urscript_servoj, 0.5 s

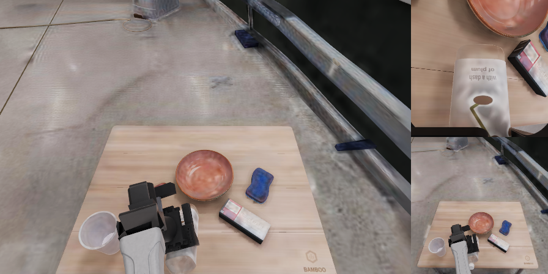R joints 16 121 106 -63 23 4, 416 54 95, 31 -32 -90, 11 -92 37, 63. Camera 235 0 741, 66 -1 -75, -2 -100 -1
servoj([0.2831, 2.1038, 1.8579, -1.1013, 0.4053, 0.0625])
rq_move(39)

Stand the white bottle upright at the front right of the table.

servoj([0.1575, 2.0630, 1.9674, -1.2834, 0.4056, -0.2920])
rq_move(181)
